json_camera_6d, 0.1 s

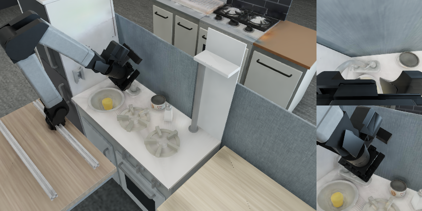R -150 -96 1110, 33 4 94, 67 69 -27, 62. Camera 796, 0 -71 -70
{"arm": {"position": [-0.150, -0.096, 1.110], "rotation": [0.660, -0.723, -0.204, 0.673, 0.690, -0.266], "gripper": 0.062}}

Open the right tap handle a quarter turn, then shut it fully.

{"arm": {"position": [-0.142, -0.109, 1.110], "rotation": [0.670, -0.703, -0.236, 0.662, 0.711, -0.238], "gripper": 0.062}}
